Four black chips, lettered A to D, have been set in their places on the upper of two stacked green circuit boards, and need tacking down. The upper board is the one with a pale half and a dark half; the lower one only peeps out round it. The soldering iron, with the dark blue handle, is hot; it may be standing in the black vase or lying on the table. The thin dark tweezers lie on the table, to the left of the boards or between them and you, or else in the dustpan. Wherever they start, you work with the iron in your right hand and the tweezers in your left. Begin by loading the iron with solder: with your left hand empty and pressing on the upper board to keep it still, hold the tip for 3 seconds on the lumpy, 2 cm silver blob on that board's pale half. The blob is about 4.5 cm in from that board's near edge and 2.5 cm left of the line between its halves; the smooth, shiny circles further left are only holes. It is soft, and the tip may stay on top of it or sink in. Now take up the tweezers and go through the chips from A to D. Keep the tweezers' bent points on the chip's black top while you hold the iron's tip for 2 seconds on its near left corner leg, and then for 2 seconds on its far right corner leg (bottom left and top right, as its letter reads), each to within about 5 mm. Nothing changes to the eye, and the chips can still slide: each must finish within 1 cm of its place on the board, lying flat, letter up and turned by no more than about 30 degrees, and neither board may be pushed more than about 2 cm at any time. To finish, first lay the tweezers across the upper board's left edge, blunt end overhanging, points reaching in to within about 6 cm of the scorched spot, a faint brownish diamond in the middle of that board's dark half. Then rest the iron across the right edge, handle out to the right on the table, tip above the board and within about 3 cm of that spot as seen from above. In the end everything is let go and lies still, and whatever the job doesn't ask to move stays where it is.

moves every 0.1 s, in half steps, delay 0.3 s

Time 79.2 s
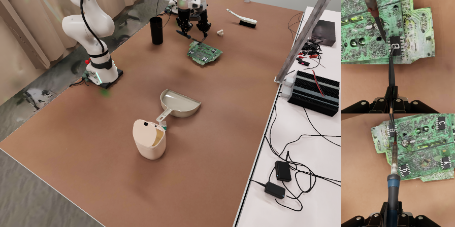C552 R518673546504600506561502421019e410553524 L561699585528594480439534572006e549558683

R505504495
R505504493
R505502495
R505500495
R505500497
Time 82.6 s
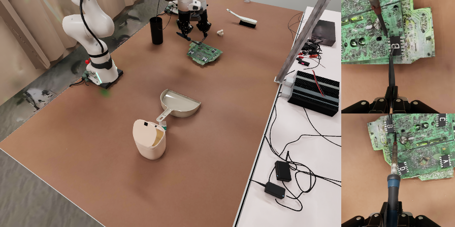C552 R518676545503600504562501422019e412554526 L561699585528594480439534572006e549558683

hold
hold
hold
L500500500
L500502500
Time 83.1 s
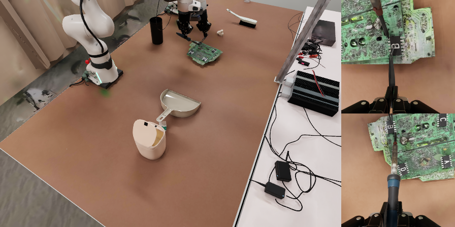C552 R518676545504600505562502422019e412555526 L561699585528594479439534572006e549558683

hold
L502504500
hold
L502504500
L502504500
L502504500
L502504500
L502504500
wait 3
L498504500
L498504500
L498504500
L496504499
L496504499
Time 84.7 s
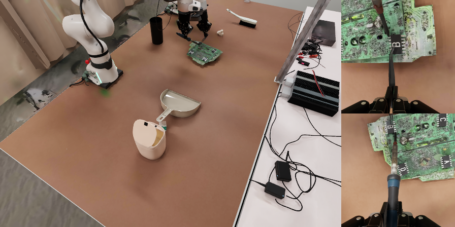C552 R518676545504600505562502422019e411554526 L561699585528594479439534572006e549558683

L496504499
L496504499
L496504499
L496504499
L496504499
L496504499
L496502499
hold
R500494500 L498496500
R500486498 L498488500
R499476496 L498478500
R499466494 L498468500
R507460473 L511458488
R514458452 L525448476
R538464422 L559442451
R560468404 L583442431
R593476411 L601456412
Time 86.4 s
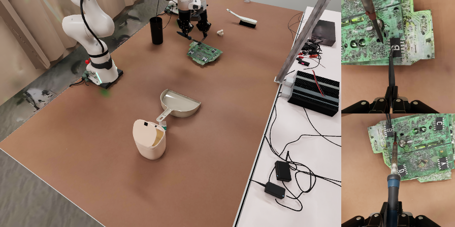C552 R520673543506600506561501421019e412554525 L560698584526594479438533571006e550559683

R619486426 L606476399
R610498461495498503490 L596502399
R593514486491498504490 L587520403505502505494
R564526505487498506490 L562526427505502507494
R546528513489498506490 L541524447505502505494
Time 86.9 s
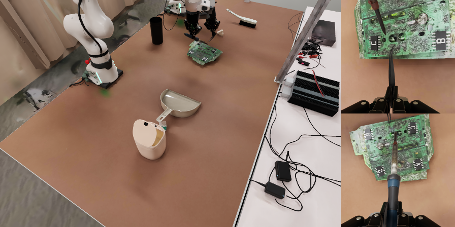C552 R533667529506599510562504421019e418556524 L577690570530593477439537570006e554562681

R531522508491498504490 L522516470505502503494
R522516500495500505490 L512506482506502501494
R517510495 L508498489506502499494
R515506495 L508494491505502497494
R513504494 L507492493505504497494
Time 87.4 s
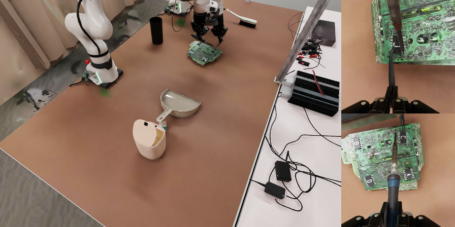C552 R540672531506600506562501422019e425562530 L584697562526594477438534570006e562571674

R513504494 L509490494505502497494
R513504496 L509488494
R513504496 L509488494
R513502496 L509488494
R513502496 L509488494
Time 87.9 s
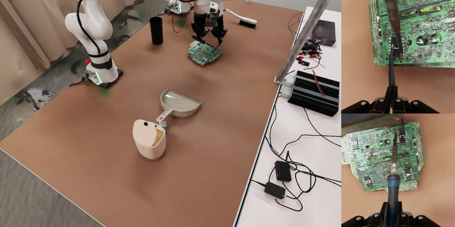C552 R540673530505600506562502421019e427563531 L584698562526594478438534570006e562572674

R513500494 L507488493
R511500496 L505492495
R507500497 L500496498
hold
L498502502
R498498502
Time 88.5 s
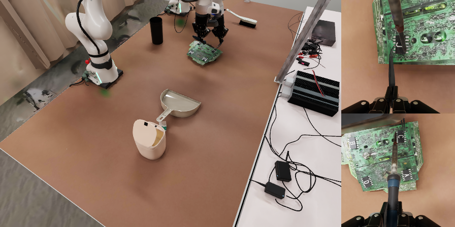C552 R542673530504600505562502422019e428565532 L585696560528594479439534571006e562572673

R498498502
R498498502
R498498502
R496498501
R496498501
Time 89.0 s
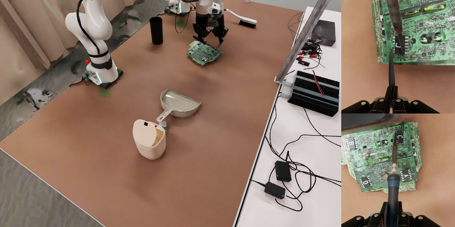C552 R542673530504600505562502422019e429565532 L585696561527594480439533572006e562572673

R496498501
R496498501
L500502502
R498498502 L500504502
R498500502 L500506502
R498502500 L499510504
R498504500 L499510504
R498508500 L499510504
R498510500 L500508502
R498512500 L500506502
R498512500 L500504502
R498514498 L500504500
R499514496 L498504500
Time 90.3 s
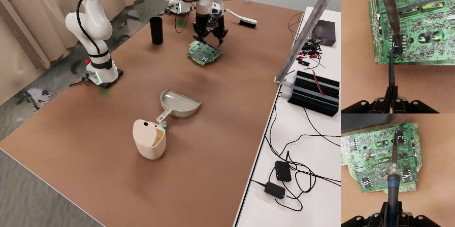C552 R542673530504600505562502421019e429565532 L585698561527594480438532572006e562572673

R499514496 L498504500
R499514496
R501514496
R501514494
R505510495
R505508495
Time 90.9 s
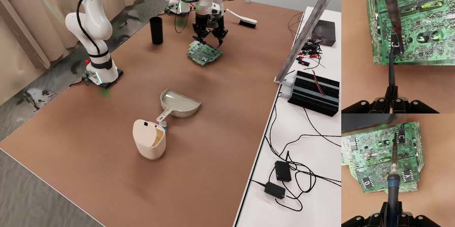C552 R541675531503600506562503422019e429565533 L585698561527594480439533572006e562573673

R507504495
R507504497
R507504497
R504504499
R502504498
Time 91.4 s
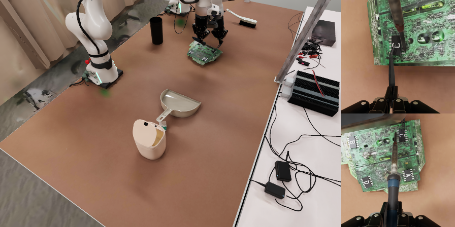C552 R542675530503600506562502422019e429566533 L585699561527594479439533572006e562573672

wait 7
L502500502
L502502502
hold
L502504502
L502504502
L502504502
L502504502
L504504503
L504504503
L502504502
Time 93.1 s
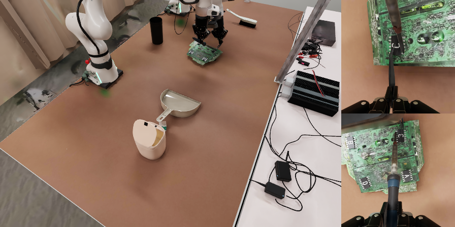C552 R542676530504600505562502422019e429566533 L585699561527594479439534571006e562573672

L502504502
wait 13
R502490500
R500484500
R498474502
R493468503
R487464495
R478462489
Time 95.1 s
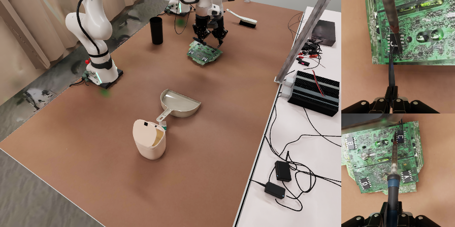C552 R543675530504600505562501422019e429566533 L585699562527594479439533572006e562573673

R471468474
R467472461
R470486455
R473498454501496506490
R471508464501496506490
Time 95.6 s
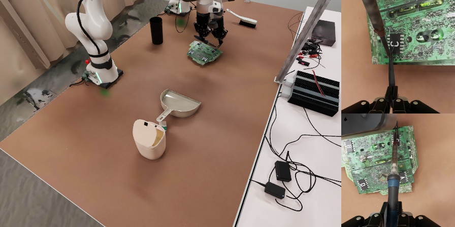C552 R545671528507600504561499421019e428565533 L585699562527594480439533572006e562573673

R473514474503496507490
R473514484503496505490
R475514491503496505490
R478512496
R482512498
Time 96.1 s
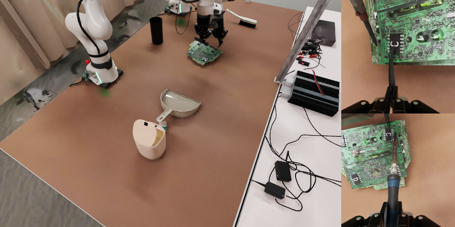C552 R544672522506600504561499421019e429565532 L585699562527594480439533572006e562573673

R482508496
R484508497
R485506495
R485506495
R485506495
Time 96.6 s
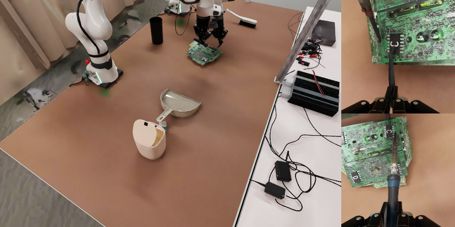C552 R543673522505600504562500421019e429565532 L585699562527594479439533572006e562573672

R484506497
R486504497
R488500500
R491494502
R493492505
R495492503
R496494499
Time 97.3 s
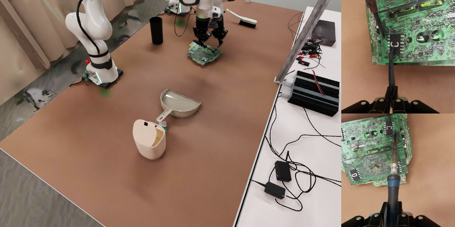C552 R542675521504600504562501422019e429565531 L585699562527594479439534571006e562573672

R498498498
R499502496
R501504496
R501504496
R503502496
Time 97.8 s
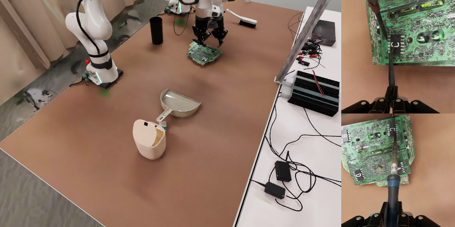C552 R541673522504600506562502422019e428563530 L585699561527594479439534571006e562573672

R503502496
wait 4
R502504498
R502506498
R500508498
R500512498
R498512500
R498514500
R500512500
R500510500
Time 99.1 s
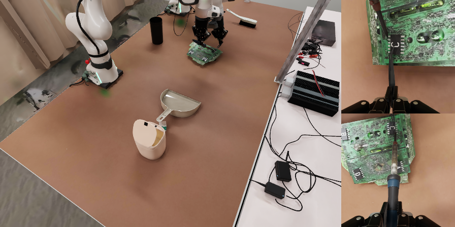C552 R541674521504600506563502422019e428564530 L585699561527594479439534571006e562573672

R502508500
R502508500
R502508500
R502508500
R502508500
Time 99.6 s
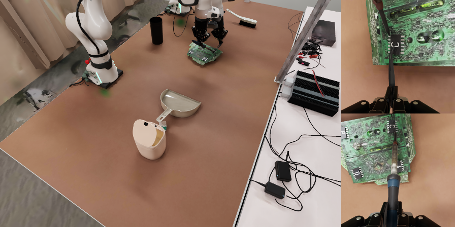C552 R541675521504600505563502422019e428564530 L585699561527594479439534571006e562573672

R502508502
R502504502
R503502505
R503500505
R503500505
R503500505
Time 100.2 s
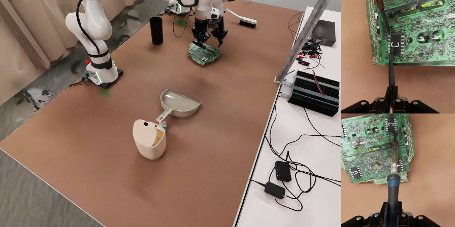C552 R540676521504600504563501422019e429564531 L585699561527594479439534571006e562573672

R501500504
hold
hold
hold
hold
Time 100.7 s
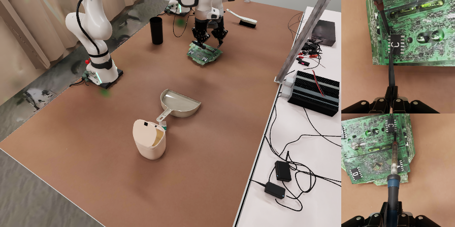C552 R541676521504600505562502422019e429564531 L585699561527594479439534571006e562573672

L502502500
hold
hold
L502504500
L502504500
L502504500
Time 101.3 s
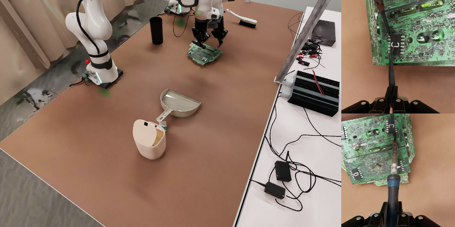C552 R541676521504600505562502422019e429564531 L585700561527594479439533572006e562573672

L502504500
L502504500
L502504500
L502504500
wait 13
R500492500 L500492500
R500486498 L500484500
R501476496 L500474500
R501464494 L500464500
R485460493 L484456501
R469456494 L467452504502502498494
R429458496 L431450507505500497494
R389462496 L402450511507500495494
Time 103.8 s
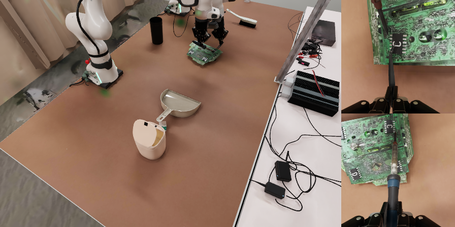C552 R542675520505600505562500421019e427563531 L586699561527594479439534571006e562573672

R351470501503500507490 L373458515509498496494
R345478508505502505490 L354464518509498494494
R362496515509502506490 L391470523509498496494
R365518524511500508490 L397482524507498495494
R396528520509500508490 L440486525507498497494
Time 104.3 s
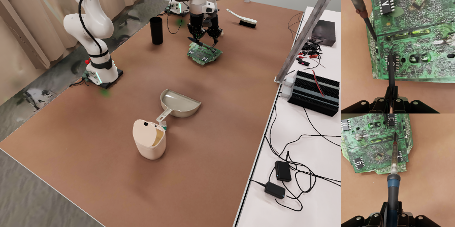C552 R530666517507600500562495422019e416557527 L569694558529594480440534573006e557571671

R389530517503500507490 L428496524507496497494
R391532523 L426504522507496497494
R388532531 L416512520505498497494
R413532528491500502490 L435514518
R435532522490500500490 L460514515
